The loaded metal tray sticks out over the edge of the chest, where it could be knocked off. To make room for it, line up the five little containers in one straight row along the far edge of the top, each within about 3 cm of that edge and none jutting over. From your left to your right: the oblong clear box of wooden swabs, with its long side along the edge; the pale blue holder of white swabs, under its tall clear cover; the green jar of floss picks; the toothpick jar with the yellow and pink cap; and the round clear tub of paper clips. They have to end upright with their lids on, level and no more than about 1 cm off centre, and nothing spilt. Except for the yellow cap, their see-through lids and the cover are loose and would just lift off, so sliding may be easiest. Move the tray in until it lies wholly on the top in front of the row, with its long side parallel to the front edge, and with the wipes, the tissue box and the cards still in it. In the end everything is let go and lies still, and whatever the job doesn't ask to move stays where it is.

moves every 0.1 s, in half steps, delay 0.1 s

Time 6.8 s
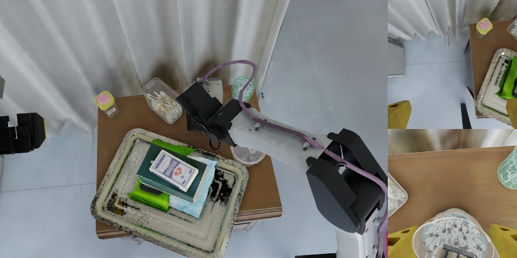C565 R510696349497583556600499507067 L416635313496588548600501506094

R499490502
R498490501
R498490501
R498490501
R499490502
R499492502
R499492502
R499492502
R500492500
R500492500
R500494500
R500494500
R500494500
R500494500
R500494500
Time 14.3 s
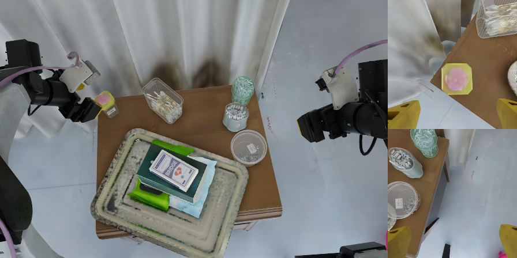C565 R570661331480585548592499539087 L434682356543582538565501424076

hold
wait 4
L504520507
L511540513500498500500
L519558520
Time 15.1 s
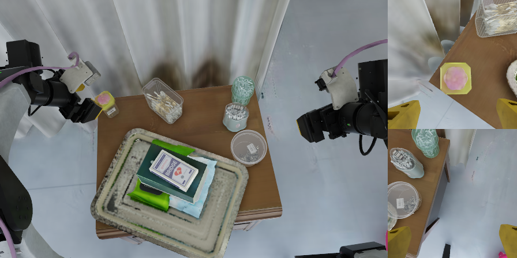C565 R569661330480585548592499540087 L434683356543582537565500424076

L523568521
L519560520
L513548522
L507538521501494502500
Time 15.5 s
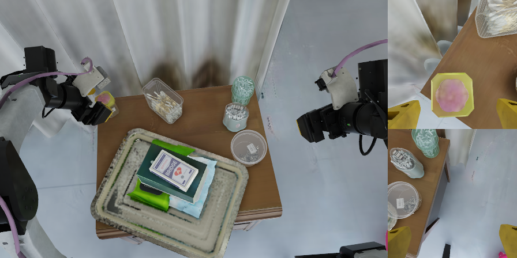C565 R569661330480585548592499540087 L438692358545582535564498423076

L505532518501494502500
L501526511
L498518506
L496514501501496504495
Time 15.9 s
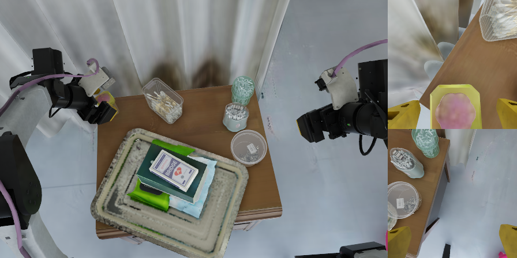C565 R569661330480585548592499540087 L440695361545582536564499423076

L496514499499496504495
L496514499499496504491
L496508499499496502491
L496504501499498502491
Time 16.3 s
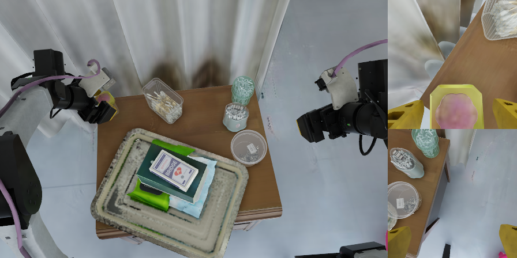C565 R569661330480585548592499540087 L440696361544582537565499424066

L498502499499498502491
L498500499500500500491
L500500500500500500491
L500498500500500500491
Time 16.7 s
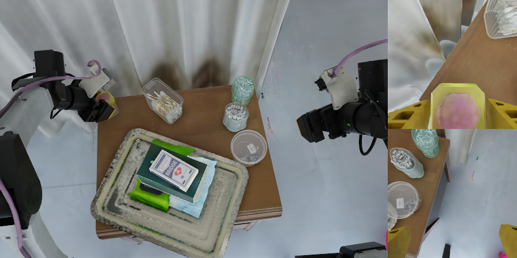C565 R569661330480585548592500540087 L439697361543583537566500425053

L500500500500500500491
L500500500500500500495
L500500500500500500495
L500482500500500500495
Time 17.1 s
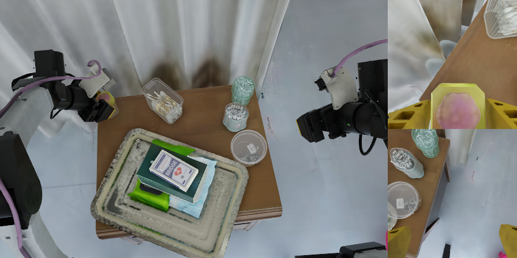C565 R569661331480585548592499540087 L439697361543583537566500425053

L501466498500500500506
L501452498
L500440500
L501444504
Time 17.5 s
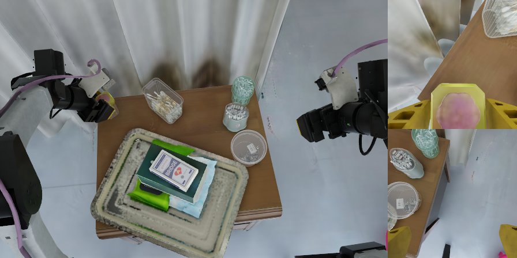C565 R569661331480585548592499540087 L439696360543583536566498425053

L501452504
L501460502
L501460502506500500500
L500460506508500500500
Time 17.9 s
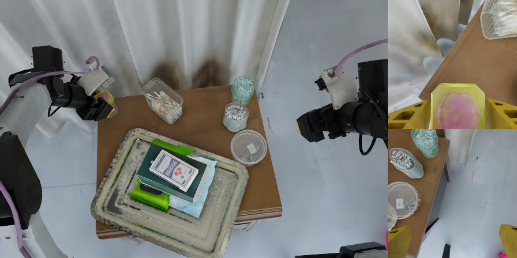C565 R569661331480585548592499540087 L439694360543584534566497425053

L500462506508500500500
L500470506506502500500
L501484504
hold
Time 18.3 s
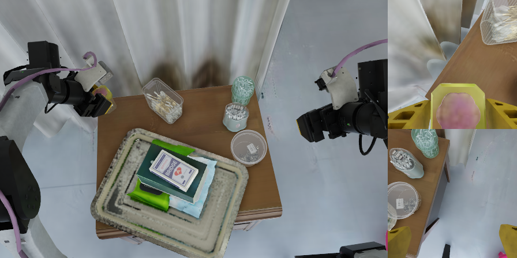C565 R569661331480585548592499540087 L439689361542583537566500425053

L501506496
L501508496
L501506498
L501506498
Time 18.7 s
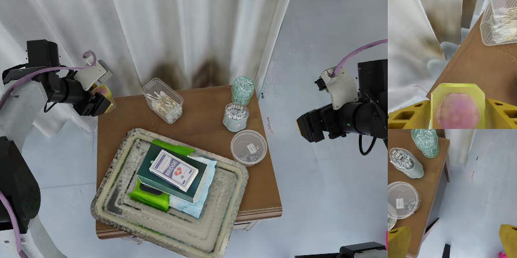C565 R569661331480585548592499540087 L439689361542583537566500425053

L501506498
L502506499
L501506498
L501506498
L501506498
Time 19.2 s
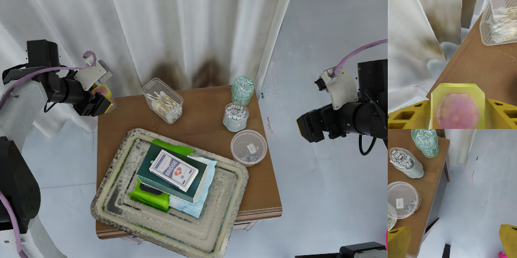C565 R569661331480585548592499540087 L439689361543583537565500424053

L502506499
L502506499
L500506500
L498506499
L500506500
L501506498
L500506500
L510486501
L524464503
L546422505
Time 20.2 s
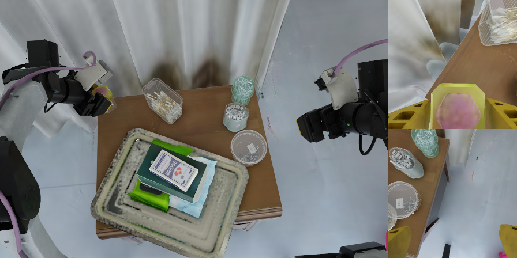C565 R569661331480585548592499540087 L440688361543583536565499424053

L566382510
L587366514
L600370507501494502500
L617408504497490503500
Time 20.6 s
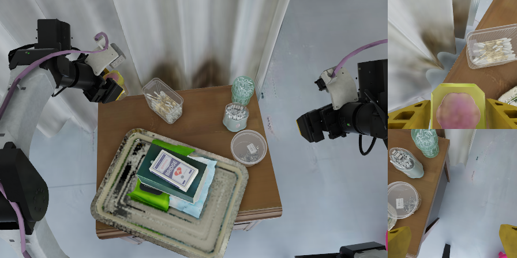C565 R569661331480585548592499540087 L452673364546581537562500422053

L628444502493488504500
L634480510491486504500
L634504519491486504500
L628526523493484504500
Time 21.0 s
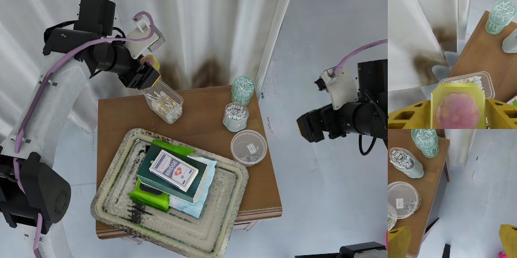C565 R569661331480585548592499540087 L477662365547580536560500420053

L625532527496484505500
L607552528499484504500
L591568532503484503500
L566582531505484504500
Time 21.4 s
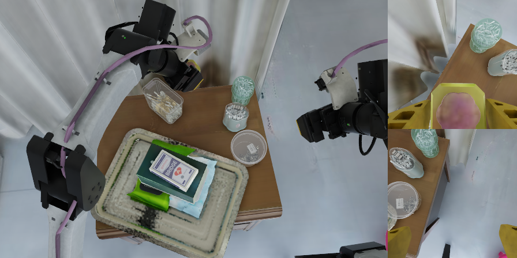C565 R569661331480585548592499540087 L500671365546583532560497420053

L554586536508486502500
L538580535510486503500
L529570537510488501500
L518552534512488501500
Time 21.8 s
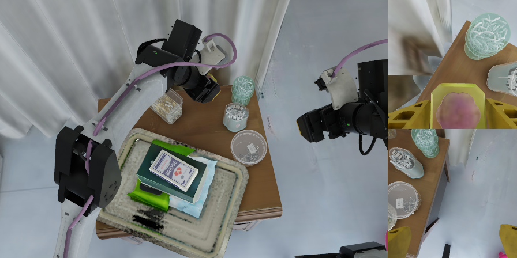C565 R569661331480585548592499540087 L509686366544584531562496422053

L515538529513492499500
L510530525513492499500
L506526524510492501500
L502524521510494501500
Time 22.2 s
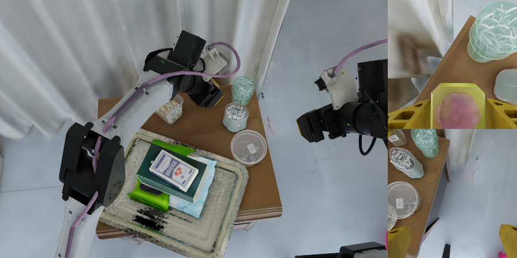C565 R569661331480585548592499540087 L511693367544584533563497423053

L502522521508494502500
L500516516508494502500
L501508517508494502500
L500502516508494502500
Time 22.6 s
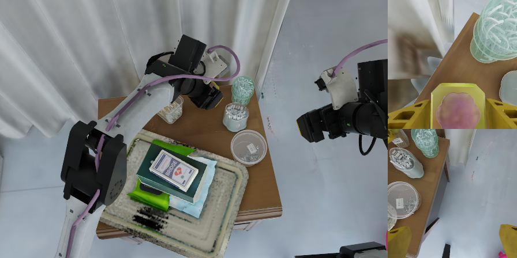C565 R569661331480585548592499540087 L511696368544583533564497423053

L500498516508494502500
L500498515508494502500
L500500515508494502500
L499500512506494502500
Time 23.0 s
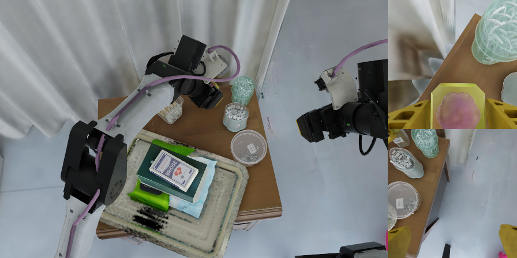C565 R569661331480585548592499540087 L511696369544583535564498423053

L500502508
L499502504
hold
hold
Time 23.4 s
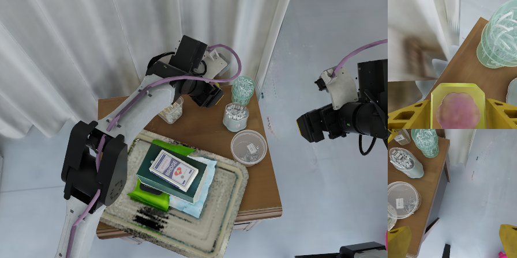C565 R569661331480585548592499540087 L511696370543582538566500425053

hold
hold
hold
L501500498500502500521
L501500498500502500521
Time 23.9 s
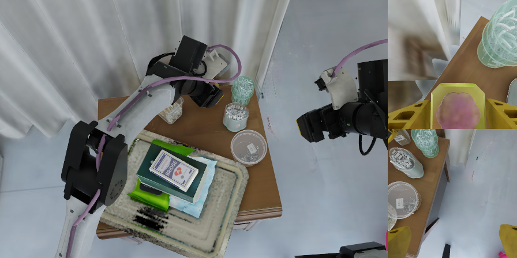C565 R569661331480585548592499540087 L511696370542582538566500425056

L501500498498502499513
hold
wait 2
L491484493
L480468490
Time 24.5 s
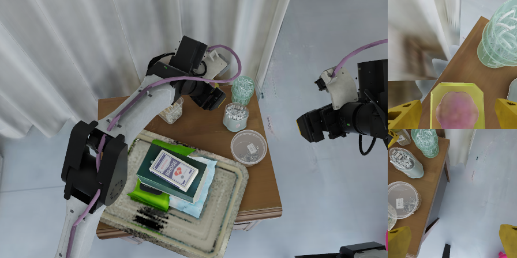C565 R569661331480585548592499540087 L511697370543582538566500425073

L472446482500498500500
L469422477
L467398470507478496500
L470380473513458491500
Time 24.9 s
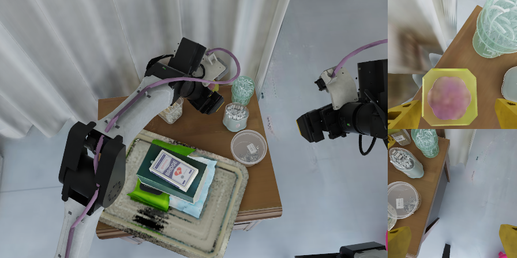C565 R569661331480585548592499540087 L509696366541584534566498425073

L470384473518436488500
L478392483522424487500
L479408486524418488500
L473416492526412489500
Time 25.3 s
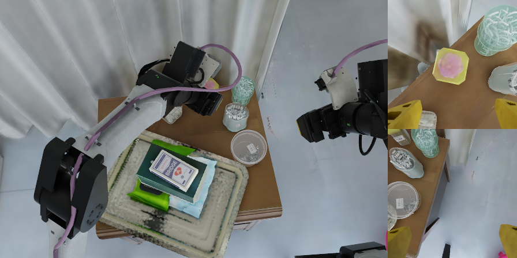C565 R569661331480585548592499540087 L506685360533582546583499444073

L462428496525408490500
L455432496527406491500
L453444491529404493500
L448456486528404495500
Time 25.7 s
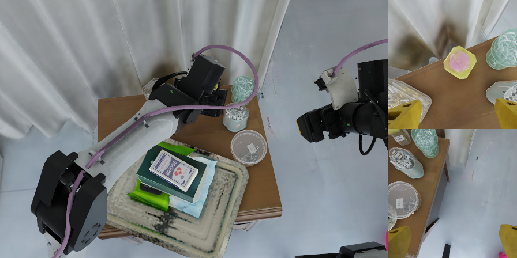C565 R569661331480585548592499540087 L505680357513578562598501478073

L443474480527404499500
L441490480527404501500
L443508480526404505500
L444526476523406508500
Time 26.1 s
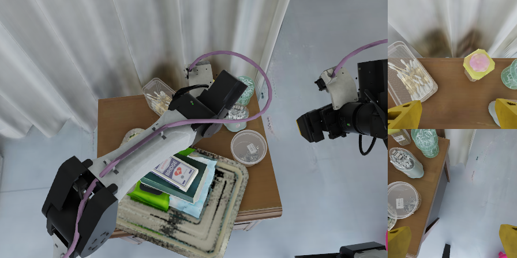C565 R569661331480585548592499540087 L502679353487571569598500520073

L442532471521410514500
L438526468520416516500
L440512469518430517500
L442498471516444517500
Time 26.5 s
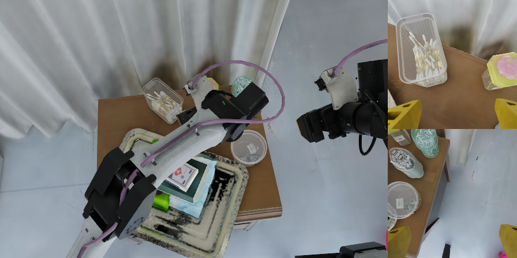C565 R569661331480585548592499540087 L501688351459567562583498556073

L449484475512462518500
L457476482508478517500
L466472486506488516500
L474474491504494514500
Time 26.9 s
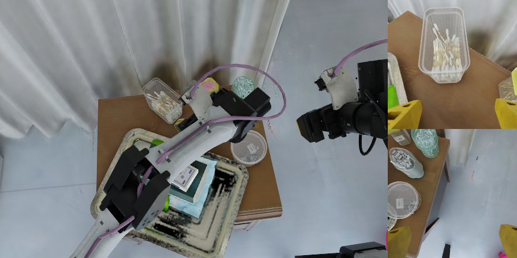C565 R569661331480585548592499540087 L497690348448564556571497570073

L478476496504496514500
L480478497504498514500
L484480498505500512500
L488488499502500509500
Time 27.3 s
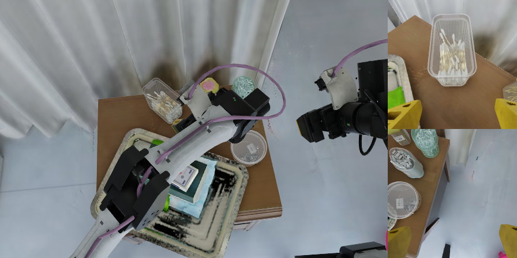C565 R569661331480585548592499540087 L495688348444562555569498572073

L492492498500500506500
L496496499
hold
hold
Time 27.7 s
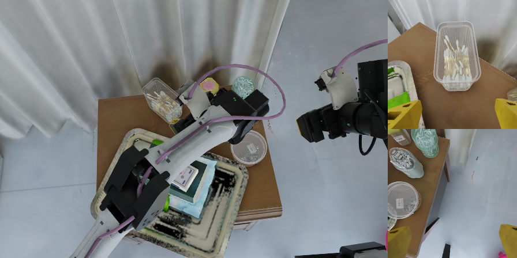C565 R569661331480585548592499540087 L493687347442559555569501572073

hold
hold
hold
L502504501
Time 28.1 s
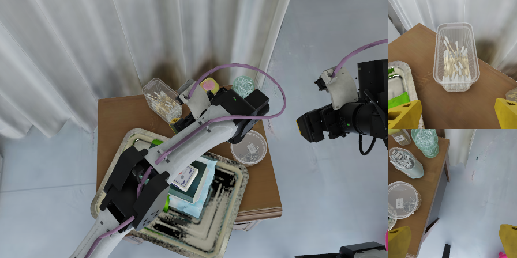C565 R569661331480585548592499540087 L494686347442559556569500572073

L501504498
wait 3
L492522506
L482542514
L473560524
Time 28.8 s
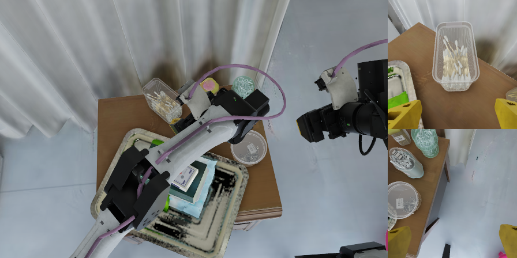C565 R569661331480585548592499540087 L494688347441559555569501572073

L472562534
L471546544506498493500
L473538546507498491500
L476528541506500493500
